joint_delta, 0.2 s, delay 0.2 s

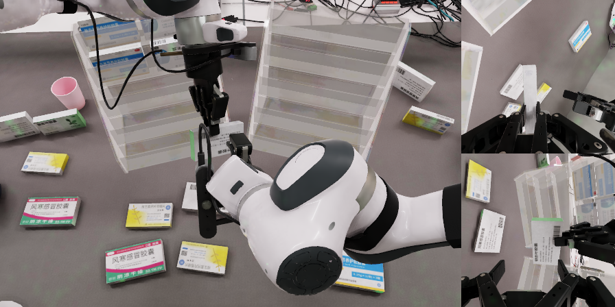R joints 42 9 29 -130 -87 139 43, 302 19 220, 73 25 -63, 65 2 76, 88. L joints -23 34 -21 -84 -14 94 18, 386 63 226, -56 -6 -83, -69 -52 50, 19. Camera -23 2 799, 52 3 -86, 0 -100 -4

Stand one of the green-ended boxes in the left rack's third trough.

R501495497497503505498501 L462476548529540494290499
